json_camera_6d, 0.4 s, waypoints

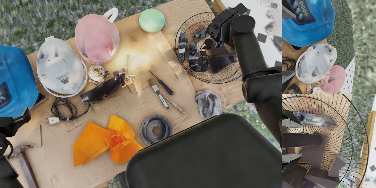R 356 -267 981, 13 13 98, 62 76 -18, 61. L -488 51 766, -4 -66 75, 100 -2 3, 107. Camera 965, 0 -23 -97
{"right": {"position": [0.356, -0.267, 0.981], "rotation": [0.773, -0.633, -0.022, 0.620, 0.763, -0.180], "gripper": 0.061}, "left": {"position": [-0.488, 0.051, 0.766], "rotation": [0.002, -0.749, -0.663, 0.999, -0.022, 0.028], "gripper": 0.107}}

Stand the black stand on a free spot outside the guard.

{"right": {"position": [0.358, -0.264, 1.001], "rotation": [0.774, -0.632, -0.023, 0.619, 0.764, -0.182], "gripper": 0.062}, "left": {"position": [-0.488, 0.051, 0.766], "rotation": [0.002, -0.749, -0.663, 0.999, -0.022, 0.028], "gripper": 0.107}}
